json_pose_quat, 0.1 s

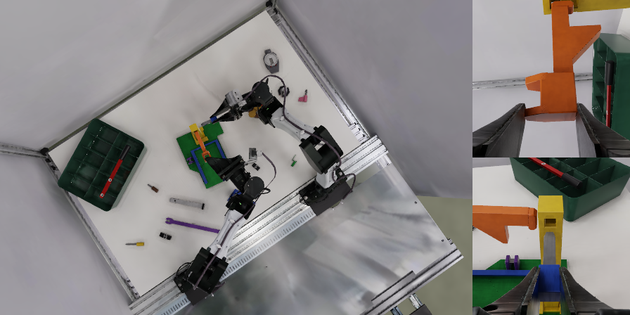R 438 -80 219, 17 99 1, 99 -17 0, 16. L 323 9 229, 99 10 -8, -8 1 -100, 38. Camera 205 -15 1425, 6 -4 -100, -56 -83 0
{"right": {"position": [0.438, -0.080, 0.219], "rotation": [0.459, -0.538, -0.455, -0.541], "gripper": 0.016}, "left": {"position": [0.323, 0.009, 0.229], "rotation": [0.504, -0.541, 0.499, -0.451], "gripper": 0.038}}

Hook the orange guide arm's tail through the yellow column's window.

{"right": {"position": [0.438, -0.080, 0.220], "rotation": [0.459, -0.539, -0.455, -0.540], "gripper": 0.000}, "left": {"position": [0.323, 0.010, 0.227], "rotation": [0.505, -0.541, 0.501, -0.448], "gripper": 0.000}}
